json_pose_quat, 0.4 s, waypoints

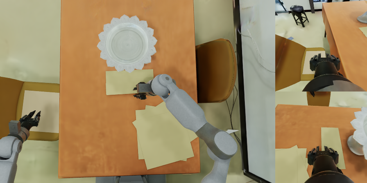R 559 -16 46, -2 42 -91, 100 5 0, 28. L 458 522 39, 54 -5 -84, -10 -100 0, 28. Camera 443 5 1301, 10 -3 -99, -1 -100 3
{"right": {"position": [0.559, -0.016, 0.046], "rotation": [0.156, -0.673, -0.707, -0.151], "gripper": 0.028}, "left": {"position": [0.458, 0.522, 0.039], "rotation": [0.014, 0.957, -0.046, 0.285], "gripper": 0.028}}

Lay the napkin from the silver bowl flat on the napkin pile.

{"right": {"position": [0.563, 0.001, 0.016], "rotation": [0.161, -0.677, -0.703, -0.149]}, "left": {"position": [0.459, 0.523, 0.039], "rotation": [0.014, 0.958, -0.047, 0.284], "gripper": 0.027}}
